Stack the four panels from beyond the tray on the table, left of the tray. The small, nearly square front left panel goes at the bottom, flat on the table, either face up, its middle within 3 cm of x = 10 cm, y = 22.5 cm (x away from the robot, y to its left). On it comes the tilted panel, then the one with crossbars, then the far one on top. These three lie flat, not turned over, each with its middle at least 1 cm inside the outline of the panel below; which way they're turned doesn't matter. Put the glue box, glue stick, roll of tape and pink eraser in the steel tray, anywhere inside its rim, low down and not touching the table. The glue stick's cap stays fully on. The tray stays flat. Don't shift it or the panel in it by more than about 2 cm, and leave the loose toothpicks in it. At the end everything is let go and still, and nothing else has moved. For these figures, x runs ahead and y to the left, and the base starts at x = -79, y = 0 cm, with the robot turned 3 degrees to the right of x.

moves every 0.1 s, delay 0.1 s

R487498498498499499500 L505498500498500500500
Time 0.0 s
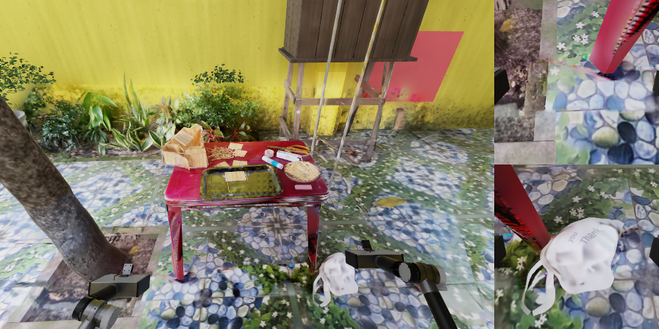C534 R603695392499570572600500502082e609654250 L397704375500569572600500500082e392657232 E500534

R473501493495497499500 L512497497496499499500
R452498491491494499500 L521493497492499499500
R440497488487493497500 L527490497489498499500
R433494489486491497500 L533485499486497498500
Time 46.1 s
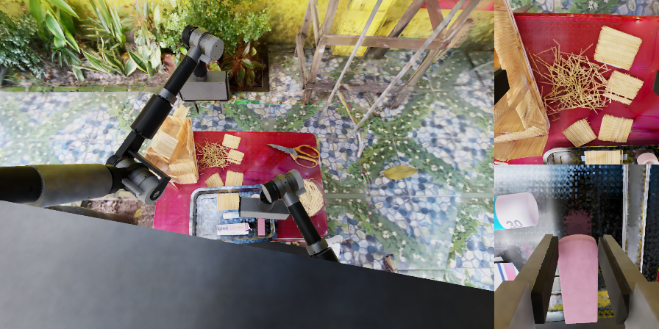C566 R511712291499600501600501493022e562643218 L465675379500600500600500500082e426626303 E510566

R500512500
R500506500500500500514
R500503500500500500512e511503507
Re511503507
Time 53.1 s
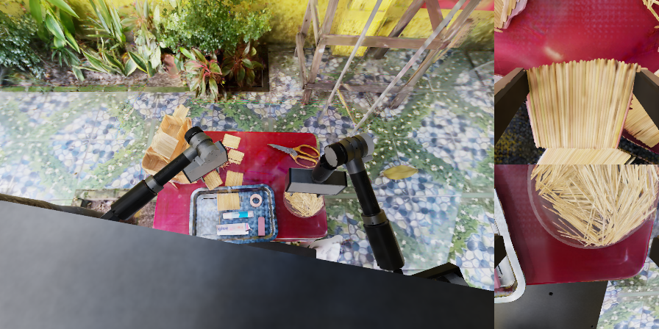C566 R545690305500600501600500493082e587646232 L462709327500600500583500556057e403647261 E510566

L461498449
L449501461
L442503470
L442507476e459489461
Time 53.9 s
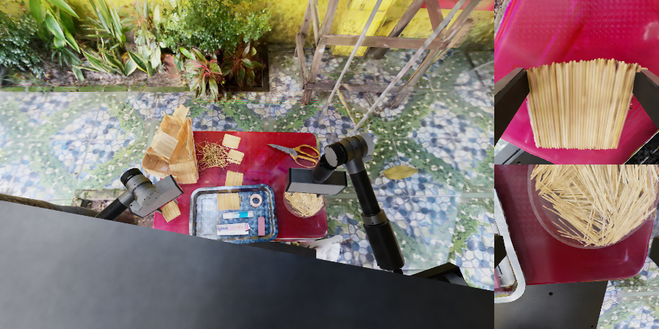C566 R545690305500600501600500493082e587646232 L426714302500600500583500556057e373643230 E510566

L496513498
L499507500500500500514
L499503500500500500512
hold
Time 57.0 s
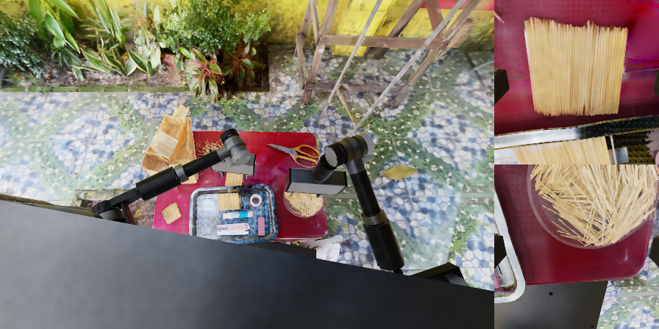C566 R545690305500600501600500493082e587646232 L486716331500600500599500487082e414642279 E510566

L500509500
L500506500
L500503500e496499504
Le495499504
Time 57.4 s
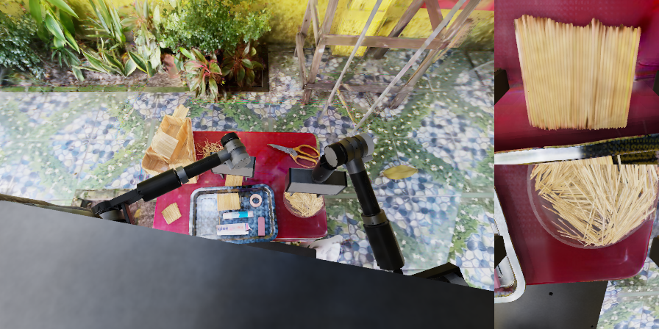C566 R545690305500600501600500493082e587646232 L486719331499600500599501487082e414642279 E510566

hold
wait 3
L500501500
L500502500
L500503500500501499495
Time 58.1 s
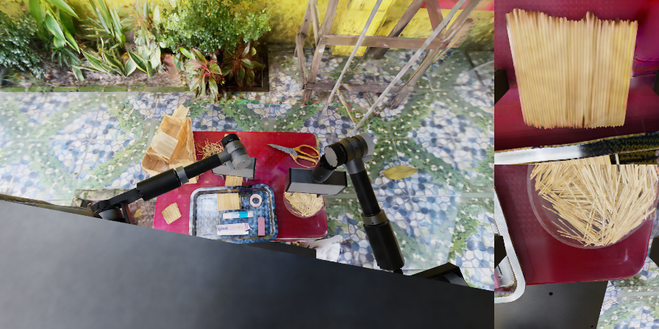C566 R545690305500600501600500493082e587646232 L486719331499600500599501487082e413642280 E510566

L500503500500501499495
L499501499500500500489
L500500500500500500489
L500500500500500500489
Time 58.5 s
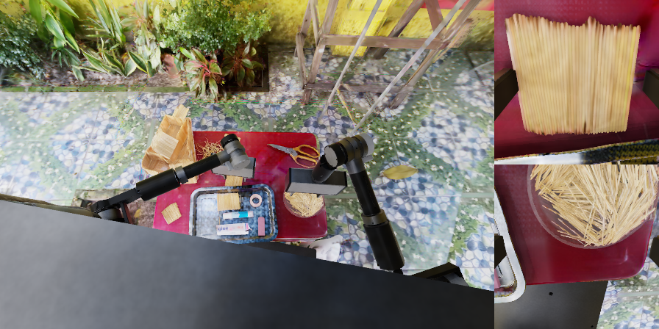C566 R545690305500600501600500493082e587646232 L486720331500600500599500486069e413642280 E510566

L500499500500500500489
L500500500500500500489
L500500500500500500489
L500500499500500500495
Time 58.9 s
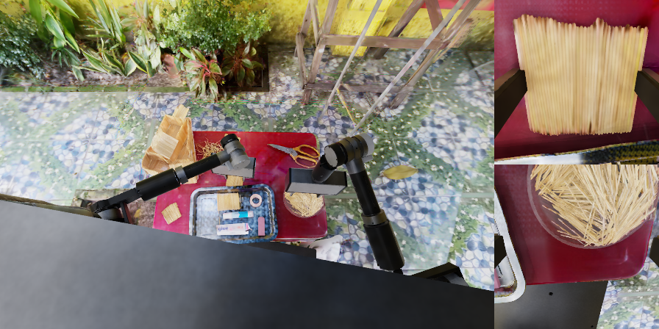C566 R545690305500600501600500493082e587646232 L486720331500600500599500486060e413642280 E510566

L500500500500500500495
L500497505500500500495
L501494509500500500505
L501496512
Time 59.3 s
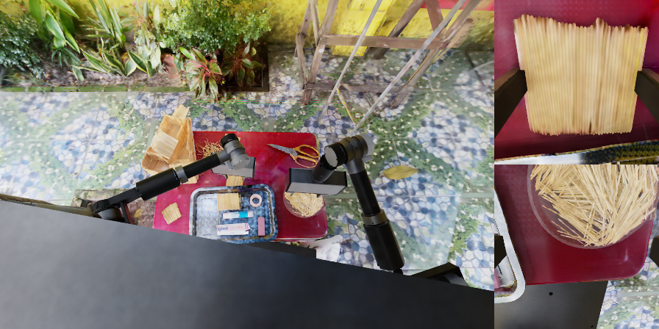C566 R545690305500600501600500493082e587646232 L486720332500600500599500486060e413642280 E510566

L501498514
L501492510
L501485506
L501483502
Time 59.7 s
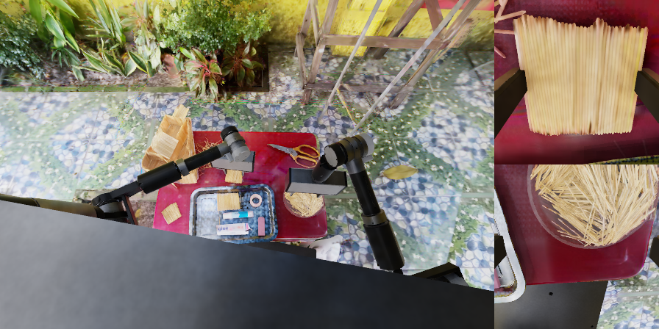C566 R545690305500600501600500493082e587646232 L486716337499600500599501487060e414640284 E510566

L500483501e496497507
L500491500e496497506
L500498501
hold
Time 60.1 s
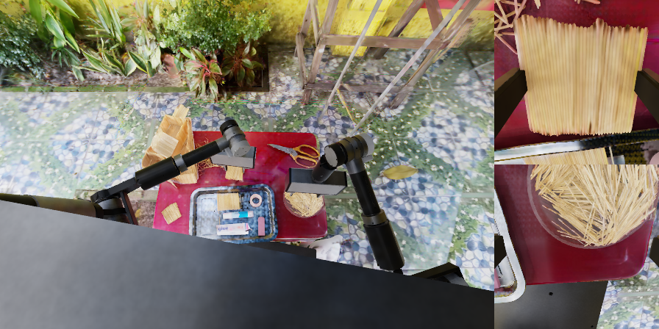C566 R545690305500600501600500493082e587646232 L486712337500600500599500486060e413640285 E510566

hold
L492498492
L483497484
L470497471
L460496462
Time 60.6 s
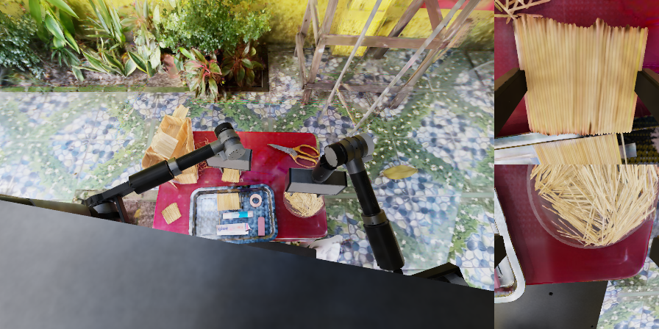C566 R545690305500600501600500493082e587646232 L481710333500600500599500486060e407642282 E510566

L455497459
L452497459e457508458
L449498462e456504457
L449501463
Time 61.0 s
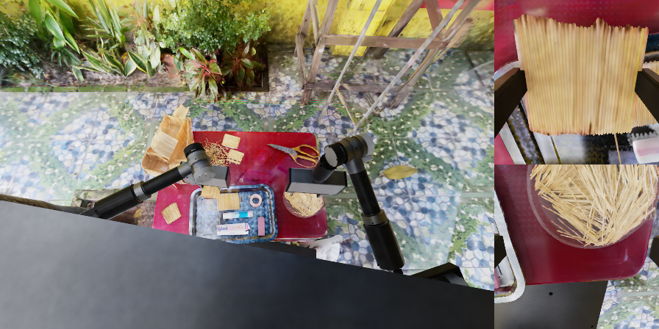C566 R545690305500600501600500493082e587646232 L462708316500600501599500486060e388645267 E510566

L446502467
L444503470
L445507473
L448510475
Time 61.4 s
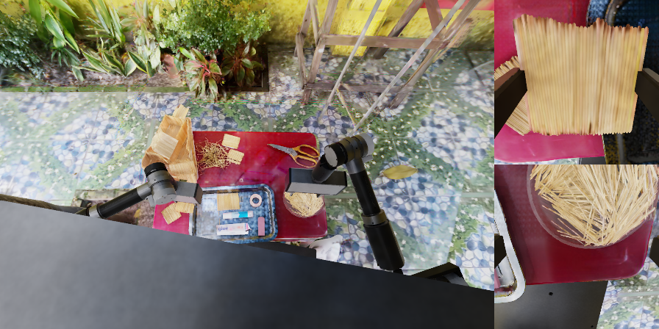C566 R545690305500600501600500493082e587646232 L440709304500600501599500487060e368642252 E510566

L466517484
L483522492
L493516496
L497511498e503501495
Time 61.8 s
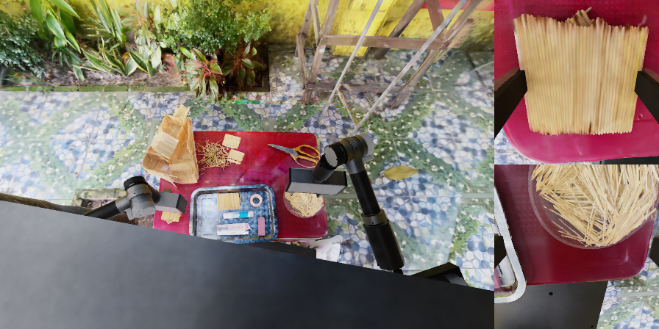C566 R545690305500600501600500493082e587646232 L428716298500600501599500487060e356637245 E510566

L500506500500500500514
L500503499500500500512
hold
hold
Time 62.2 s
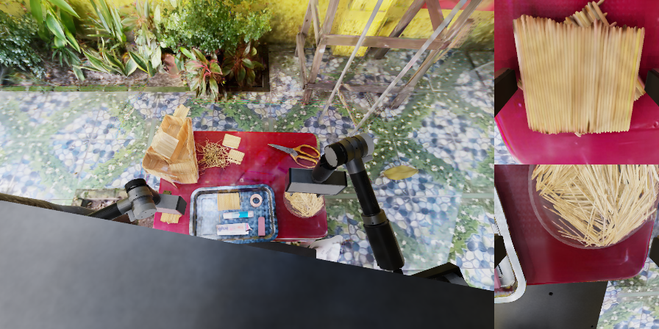C566 R545690305500600501600500493082e587646232 L427719298500600501599500486072e356637244 E510566

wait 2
L501488501
L501477501
L517477508500509500500
L532481515500517500500
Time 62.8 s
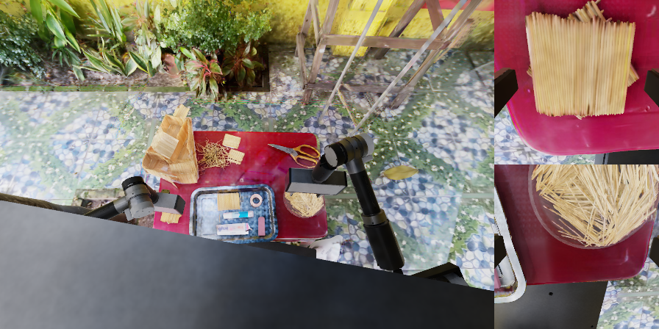C566 R545690305500600501600500493082e587646232 L428713298499600500599501484072e358638246 E510566

L550485524500527499500
L560490529500535500500
L560492534501539500500
L557492536501541499500e548502547
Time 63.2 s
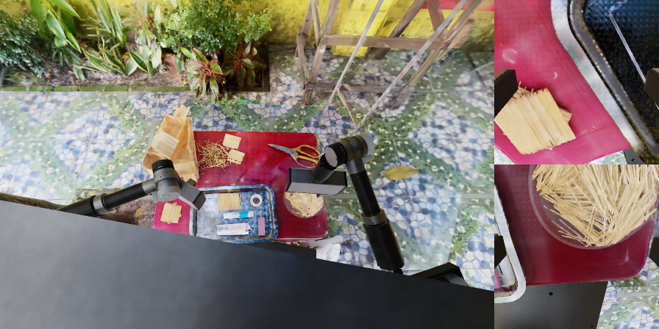C566 R545690305500600501600500493082e587646232 L449708307499600499582500442072e371641267 E510566

L552492540501542499500e549499540
L550493542500541499500
L543494548501541499500
L538495555501541500500e542483541
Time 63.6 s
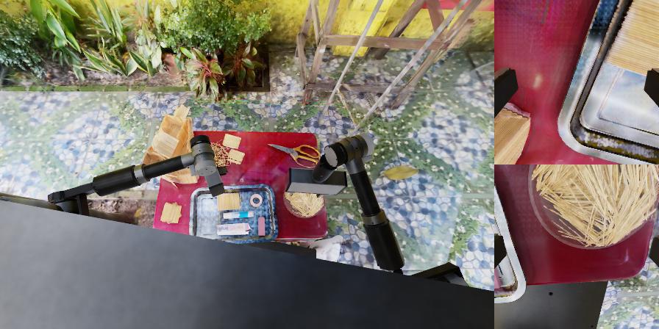C566 R545690305500600501600500493082e587646232 L471706324500600499529499404072e390638288 E510566

L535495559501538500500e547483533
L537495558500534499500
L528502546501524500500
L518511537501515501500e535489509
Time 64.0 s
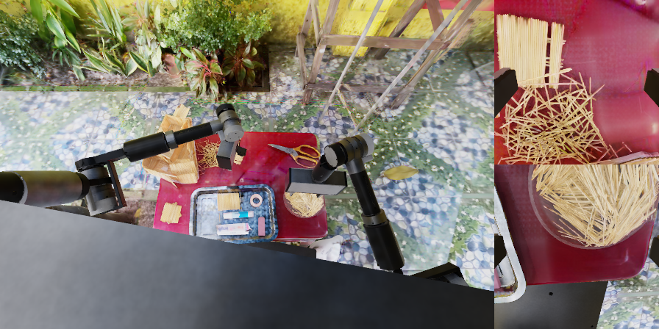C566 R545690305500600501600500493082e587646232 L486706347500600500474500403072e406630304 E510566

L510515518500508501500e526501494
L505515502
L501509499
L500502500
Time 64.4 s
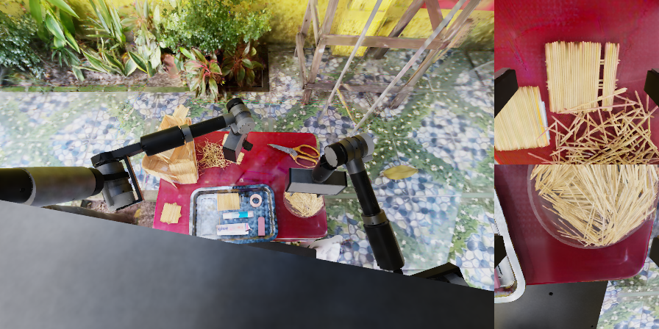C566 R545690305500600501600500493082e587646232 L490711354499600501464500407072e416628305 E510566

hold
hold
L499507500
L498515500
L499516499
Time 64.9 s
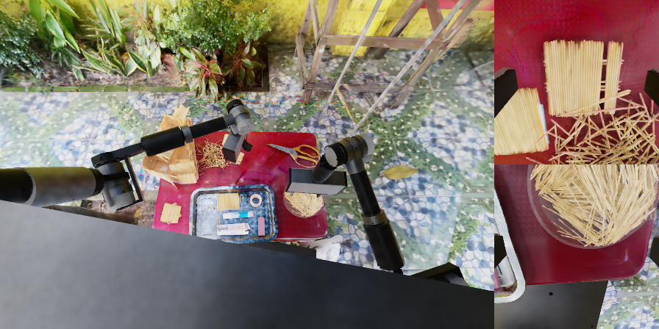C566 R545690305500600501600500493082e587646232 L489713354499600501464501407072e416628305 E510566

L500514499e507506490
L500510499e507506489
L501507498
L500505499500500499495
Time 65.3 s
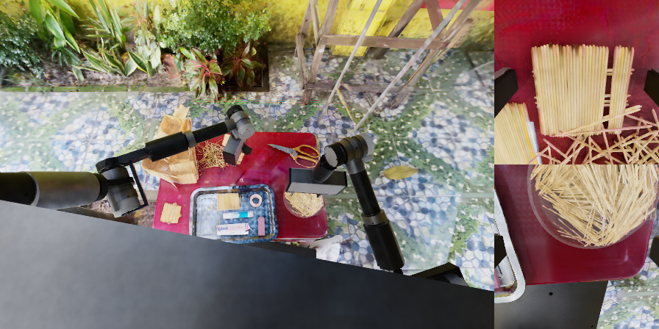C566 R545690305500600501600500493082e587646232 L489719354499600501464500407072e418630302 E510566

L500503500500500499495
L500502500500500500489
L500500500500500500489
L500500500500500500489
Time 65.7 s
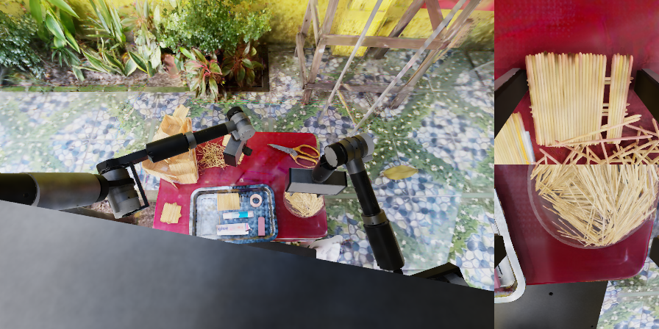C566 R545690305500600501600500493082e587646232 L490720354500600501464501407057e418630302 E510566

L500500500500500500489
L500500500500500500489
L500500500500500500489
L499500500500500500495
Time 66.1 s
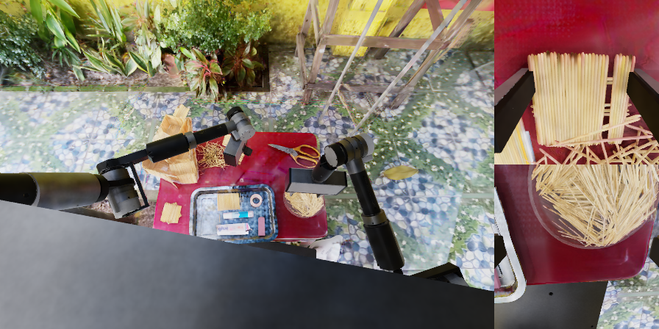C566 R545690305500600501600500493082e587646232 L490720354500600500464500407050e419630302 E510566

L500500501500500500495
L502497499500500500495
L504494497500500500505
L505496496
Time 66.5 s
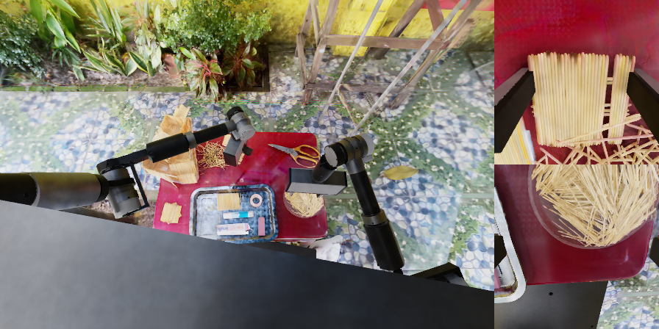C566 R545690305500600501600500493082e587646232 L490720354500600500464500407050e419630302 E510566

L507499496
L505493497
L504485498
L503483499e502502497
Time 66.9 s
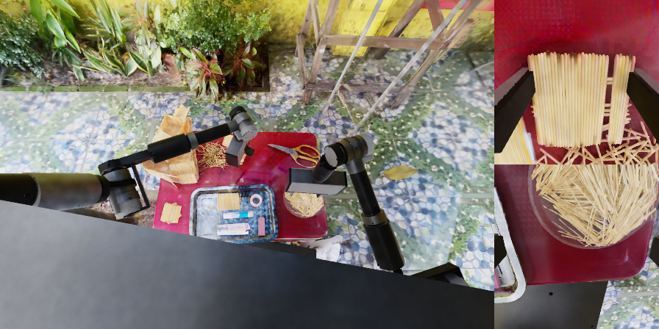C566 R545690305500600501600500493082e587646232 L492717352500600500464500407050e420630301 E510566

L501484500e501502497
L500491500
L500497500
hold
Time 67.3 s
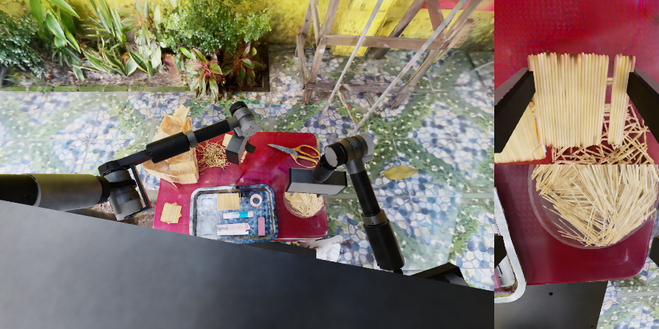C566 R545690305500600501600500493082e587646232 L493712352500600501464501407050e419631300 E510566

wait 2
L494499491
L488498481
L478497466
L471496455
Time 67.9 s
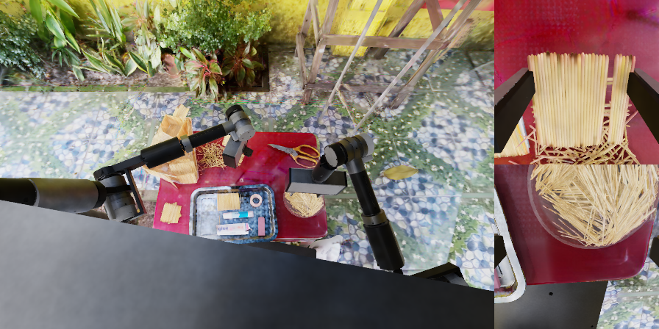C566 R545690305500600501600500493082e587646232 L489711346500600501464501407050e414634296 E510566

L467497450e465523458
L465497450e467521454
L463499449
L459500454
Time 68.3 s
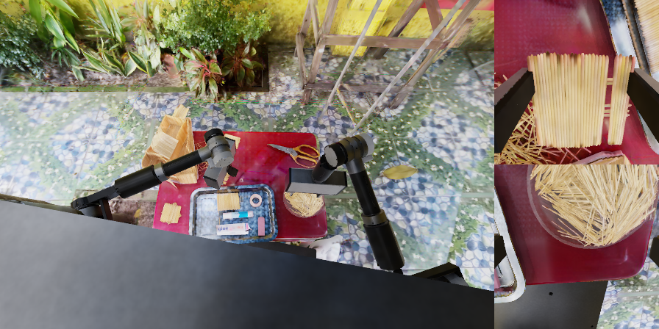C566 R545690305500600501600500493082e587646232 L475709326500600501464501407051e398642280 E510566

L455500458
L452501460e457503457
L449502464e455498456
L448504465
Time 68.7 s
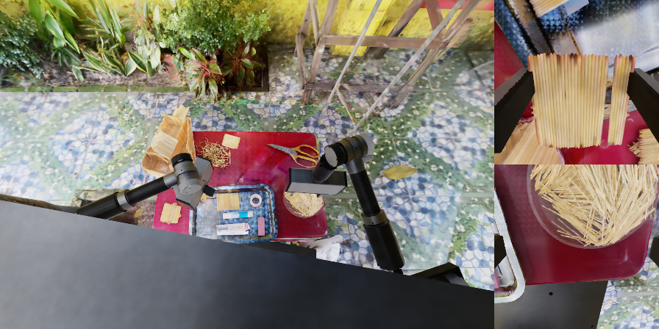C566 R545690305500600501600500493082e587646232 L456708309500600501464501407051e379644264 E510566

L447506470
L450508471
L465514480
L479521488
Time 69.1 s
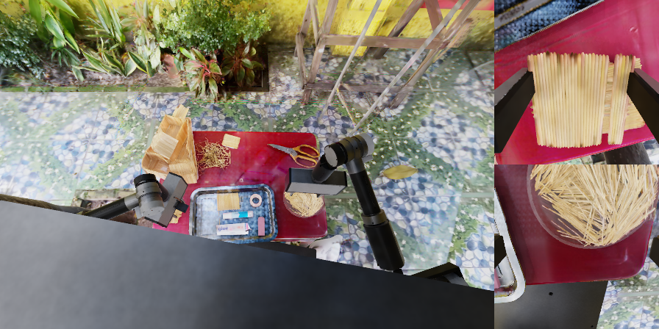C566 R545690305500600501600500493082e587646232 L435712297500600501464501407050e360639251 E510566

L491517494
L496511497
L500506500500500501514
L500503500500500501512
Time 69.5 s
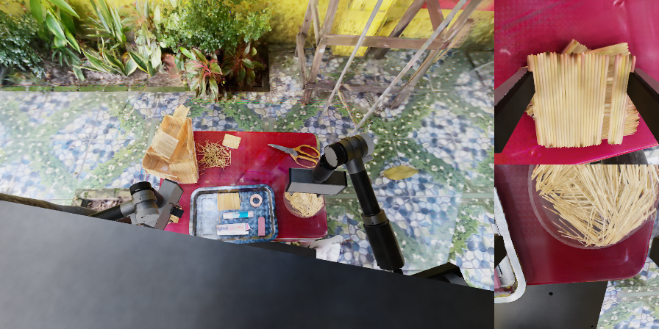C566 R545690305500600501600500493082e587646232 L432717295500600501464501407055e356637248 E510566

hold
hold
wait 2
L501489501
L502477502
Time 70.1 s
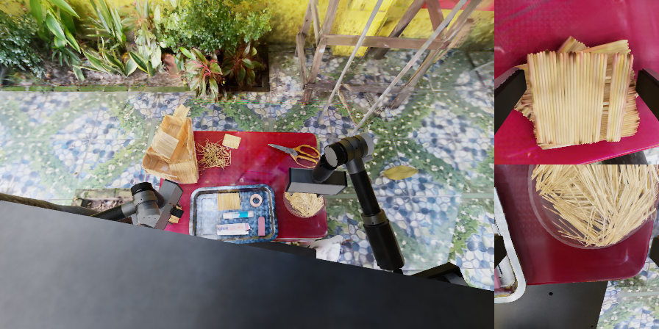C566 R545690305500600501600500493082e587646232 L431717295499600500464500407062e357638248 E510566

L519477515500500499513
L535481528500499499513
L547486539
L554490546
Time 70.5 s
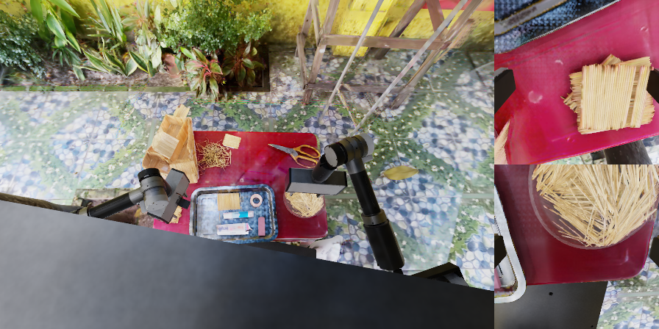C566 R545690305500600501600500493082e587646232 L441709303499600500464500407075e366641256 E510566

L551491553501499500500
L546492557501498500500
L541494560
L537494564501498499500
